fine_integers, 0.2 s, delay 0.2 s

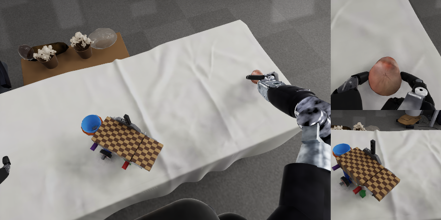R 453 -574 39, 61 -20 -77, -31 -95 0, 54, tips 28 2 146, 17 77 143, 2 26 75, -14 30 76, -32 34 79. L 474 379 134, 79 -13 -60, 61 5 79, 36, tips -16 18 141, -5 78 137, 6 33 70, 22 35 69, 39 39 70. Camera 125 -7 764, 41 -18 -89, -39 -92 1
45342,-57372,3940,28248,-4458,10195,5371,2796,158,14595,1714,7712,14263,179,2637,7458,-1442,2967,7612,-3174,3353,7875,47433,37861,13364,16451,16143,6801,3602,-1560,1817,14142,-545,7757,13701,569,3305,6954,2209,3455,6863,3873,3878,6950

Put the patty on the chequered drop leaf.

44827,-55148,5082,28541,-3661,10448,655,2796,157,14595,1714,7710,14263,179,2637,7457,-1442,2967,7611,-3174,3353,7874,47429,37842,13353,16467,16146,6798,4024,-1559,1873,14132,-543,7718,13695,569,3305,6953,2208,3457,6856,3873,3878,6949
